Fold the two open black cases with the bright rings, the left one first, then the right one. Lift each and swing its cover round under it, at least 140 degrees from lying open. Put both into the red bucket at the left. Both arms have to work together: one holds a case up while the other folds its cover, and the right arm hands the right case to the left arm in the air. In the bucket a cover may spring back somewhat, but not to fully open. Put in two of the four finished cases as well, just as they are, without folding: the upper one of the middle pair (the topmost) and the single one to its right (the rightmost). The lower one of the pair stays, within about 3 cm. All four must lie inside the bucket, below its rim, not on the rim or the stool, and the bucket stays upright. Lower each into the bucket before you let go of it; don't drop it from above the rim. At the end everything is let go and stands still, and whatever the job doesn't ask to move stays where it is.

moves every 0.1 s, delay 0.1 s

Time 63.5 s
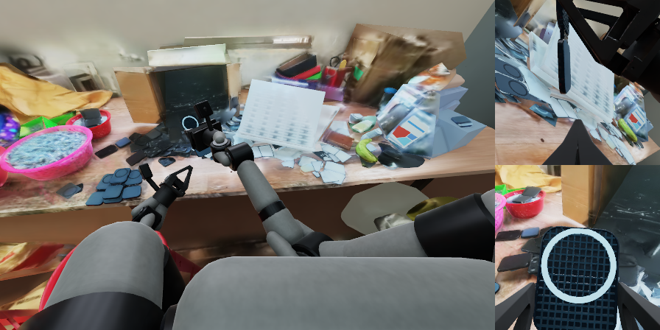C546 R453593385429517569570505571059e533594278 L455609355549484586556430455000e479611240

L505497504
L503500503500500499500
L502501502
hold
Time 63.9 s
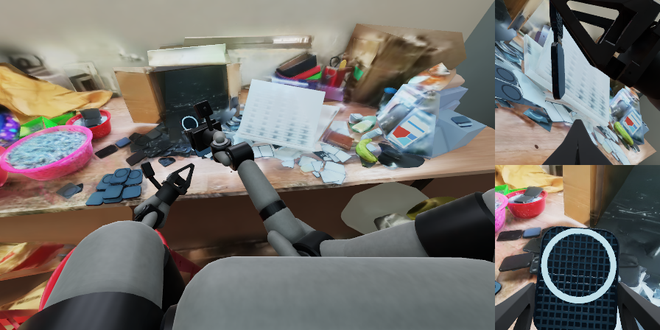C546 R453593385429517568570505572059e533594279 L456608356549481585554430453000e479611241

hold
hold
hold
hold
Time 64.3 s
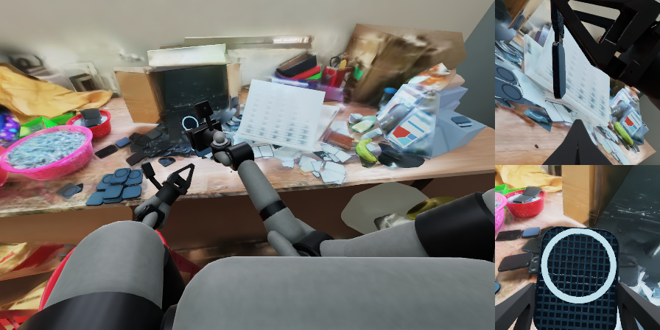C546 R453593385429518568570505571059e534594279 L457608356549481585554430453000e479611241

hold
hold
L506497513
L513495526
